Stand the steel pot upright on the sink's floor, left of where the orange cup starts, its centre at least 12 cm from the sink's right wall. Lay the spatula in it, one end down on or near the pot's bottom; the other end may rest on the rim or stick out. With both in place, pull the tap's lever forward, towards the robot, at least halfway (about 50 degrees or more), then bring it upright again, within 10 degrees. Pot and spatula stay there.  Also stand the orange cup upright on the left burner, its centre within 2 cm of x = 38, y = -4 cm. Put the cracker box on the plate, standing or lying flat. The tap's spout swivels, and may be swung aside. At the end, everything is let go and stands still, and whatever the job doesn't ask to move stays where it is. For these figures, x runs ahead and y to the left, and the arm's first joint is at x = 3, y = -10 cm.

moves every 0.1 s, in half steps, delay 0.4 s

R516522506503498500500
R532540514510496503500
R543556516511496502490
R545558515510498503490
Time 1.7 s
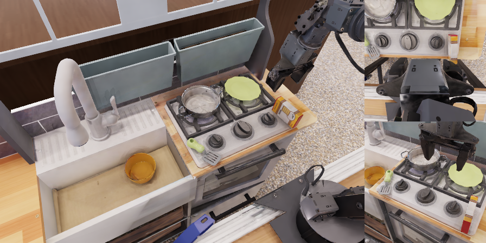C553 R554580339491599509411496455056

R540552516511498505493
R527530510507500503500
R522524507506500501493
R520524511508498501493
R521526509507500503500
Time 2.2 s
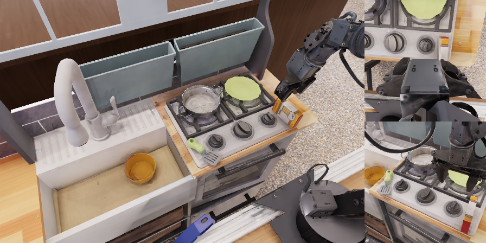C553 R562593342489598515413497450047

R519520509507500503500
R516516509
R513512508
R510508508506500501500
R510508508507498500500
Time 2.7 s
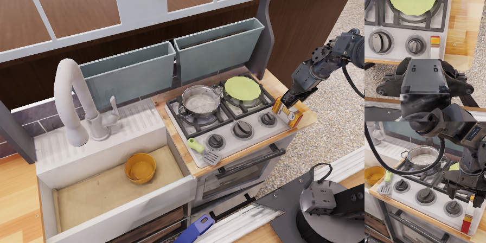C553 R566599343487598517414498449040

R512510506507500500500
R510510508
R507504507
R505498507
R503496505
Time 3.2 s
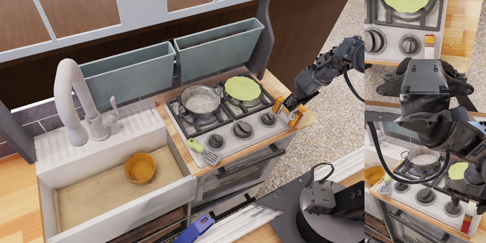C553 R569602344486597519415498448040

R503496505
R502496506
R502496506
R502496503
hold
hold
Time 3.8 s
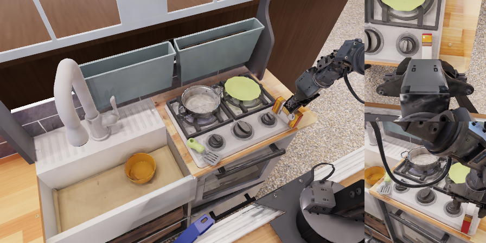C553 R570604344486597519414498448040

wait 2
R496514505
R491528509
R489538508
R487542506
R489530505
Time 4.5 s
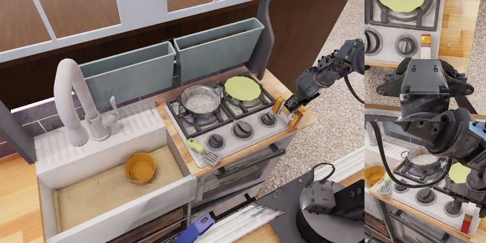C553 R570604345487597522414499449040

R493518500
R496508501500496500492
R494504499498498501492
R496502501498498501484
R497502500498498501484
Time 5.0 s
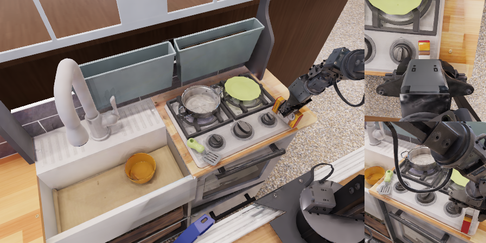C553 R569611347487597522413499450040

R497502500499498498484
R497500500499500498486
R497500500498500501489
R497500500500500500489
R500500500500500500493
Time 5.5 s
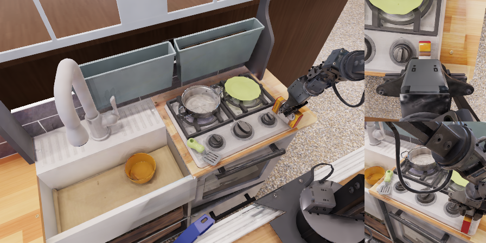C553 R569612347486597521414499449019

R500500500500500500493
R498480504500500500493
R495462506
R492448506
R494438512
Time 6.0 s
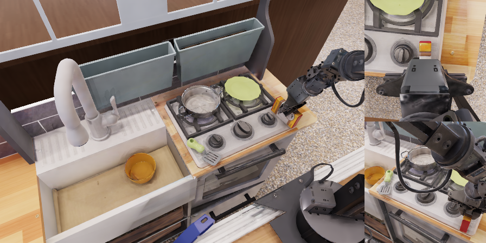C553 R569612347486597521414499449016

R497460510
R499482506
R500494500
R500494500
R500496500
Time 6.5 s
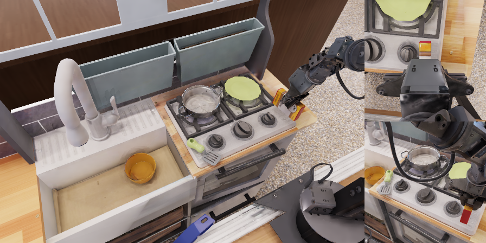C553 R567604347485597519414497449016

R500496500
R500496503
hold
hold
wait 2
R480498514500506500490
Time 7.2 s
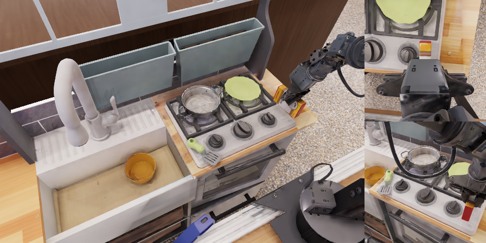C553 R567602348486597520414498449016

R465494530500514500490
R447494542500516500490
R443498547500518500490
R453498538500512500490
R455500537500512500490
R454500539500518500490
R453500538499514498490
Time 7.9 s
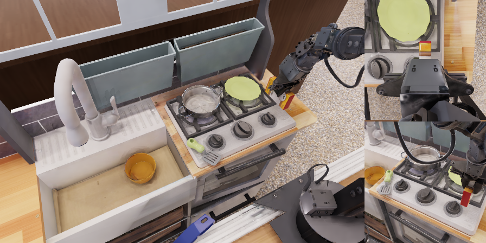C553 R560600354489597522408498460016

R467502523497508500490
R477514516
R485524513500504500490
R485526510
R486520512500502500490
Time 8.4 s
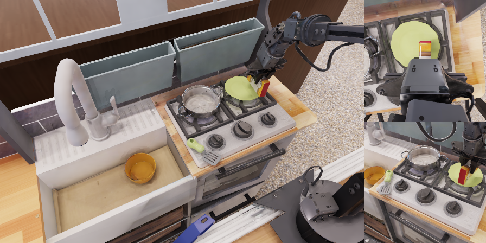C553 R550599363493597524404499473016

R489516512
R491514511503504500490
R492514510
R491514511
R492514510500502500490
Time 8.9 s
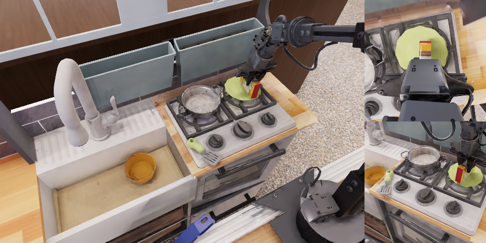C553 R546603365494597522403499476016

R495510506
R496506505
R500504503
R498504501
R498504501
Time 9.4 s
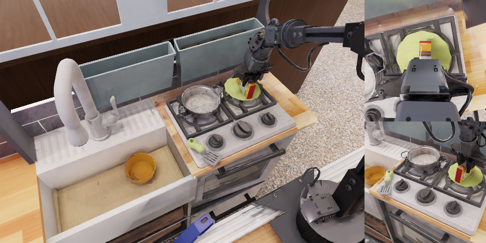C553 R545605367494597522402499479016

R500504503
R500504503
R500504500
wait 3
R500502500500500500521
R500502500500500500521
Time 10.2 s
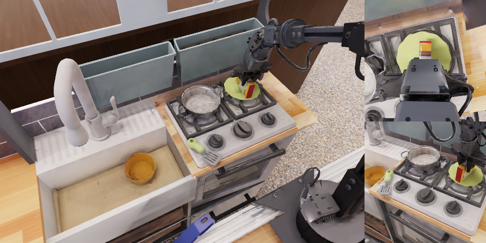C553 R545605367494597523402499479016

R500500500500500500516
R500496500
hold
hold
hold
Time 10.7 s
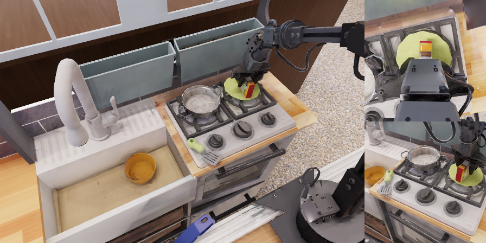C553 R544606367494597523402499479034

R500482497
R501468492
R504454488
R504450485
R487462475503508500500
R469476466508514501500
R450500457508516501496
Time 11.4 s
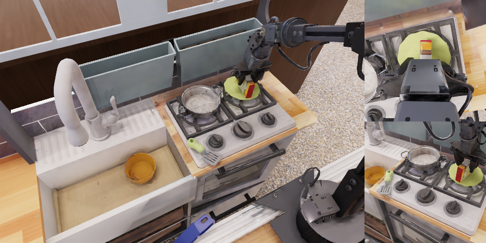C553 R545602366494597523402499479035

R446518455510518500500
R450522457507518500500
R468512471504508499500
R476510476504506499500
R478510479504510499500
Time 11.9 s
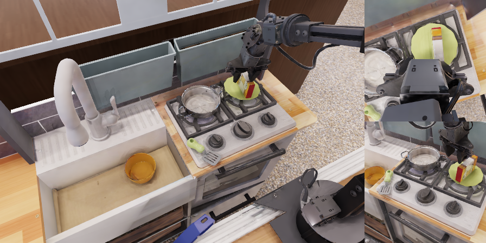C553 R537598359498595530400500494032

R476510476503508500500
R479508483504506499500
R485508486503504498500
R486506488503504500500
R489506488
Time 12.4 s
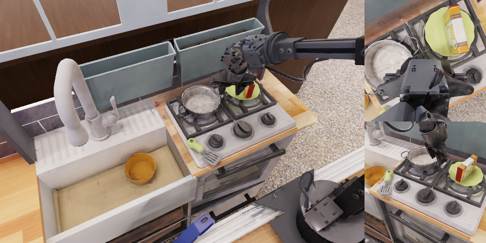C553 R530601353502594534400500505032

R491508487500504500500
R492508489502506499500
R490506490
R495504493
hold
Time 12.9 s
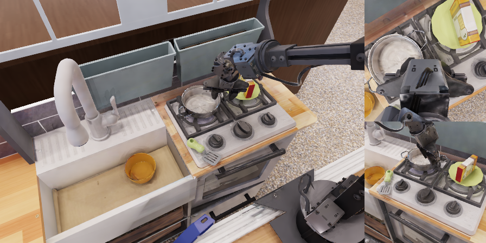C553 R527602351503593537400500509032

hold
hold
hold
hold
hold
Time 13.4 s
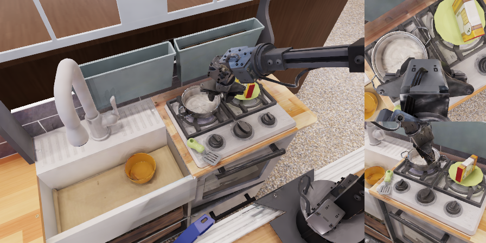C553 R525602350504592538401500511032

hold
R502512506500500500493
R504526512500500500493
R506536515
R509538516
R509526513
R506516508
R503508505500502500474
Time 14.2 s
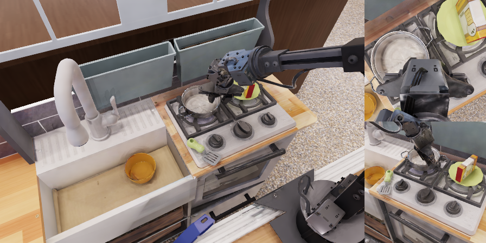C553 R525605350503592539400500509026

R503504500499502498474
R501500502500502500487
R504502502500502500493
R504502502499502498493
R503502500499502498493
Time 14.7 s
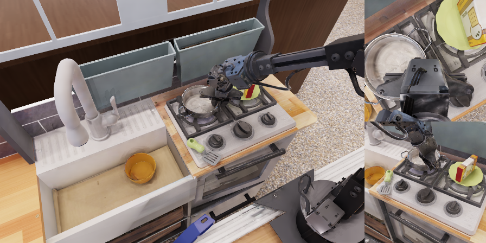C553 R526609352504592539400500509008

R501468494
R496436488
R496448491
R491470501503498505493
R494490499
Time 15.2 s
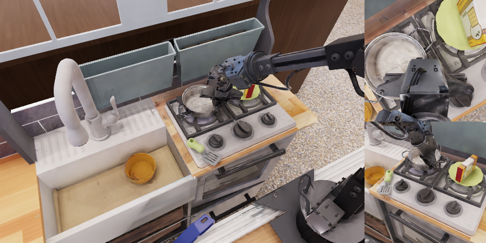C553 R526609352505592538401501510008

R496494498
R497494500
R496494501
R496494501
R497496500
